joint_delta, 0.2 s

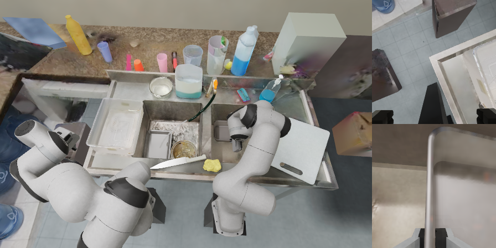R joints -21 59 12 -115 65 168 -126, 478 -322 -153, 11 34 -93, 99 1 12, 4. L joints 43 -44 24 -159 18 116 30, 118 547 313, 0 0 -100, 93 -38 0, 78. Camera -178 -27 1195, 50 3 -87, 6 -100 0

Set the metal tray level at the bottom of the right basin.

R496580509576503518482496
